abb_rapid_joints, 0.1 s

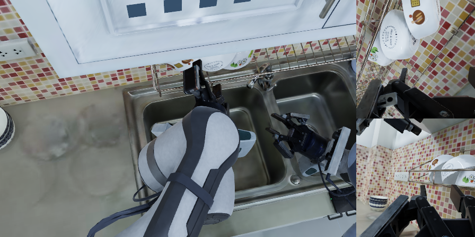R joints -33 30 -14 -138 85 59 3, 436 -310 251, 49 77 40, 79 -59 17, 40. L joints -3 -17 -33 -130 113 161 -74, 516 -125 447, 94 -23 -26, 34 50 79, 86. Camera 141 18 1113, 38 -8 -92, -20 -98 0
T_ROB_R: MoveAbsJ [-32.9,30.1,-13.8,-137.8,84.7,58.5,2.8], vmax, fine, tool0;
T_ROB_R: g_MoveTo 40.3;
T_ROB_L: MoveAbsJ [-3.0,-16.8,-33.1,-130.4,112.8,161.1,-73.5], vmax, fine, tool0;
T_ROB_L: g_MoveTo 86.3;

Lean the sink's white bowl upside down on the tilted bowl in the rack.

T_ROB_L: MoveAbsJ [-2.6,-20.2,-31.7,-132.2,106.2,165.3,-68.1], vmax, fine, tool0;
T_ROB_L: g_MoveTo 86.0;
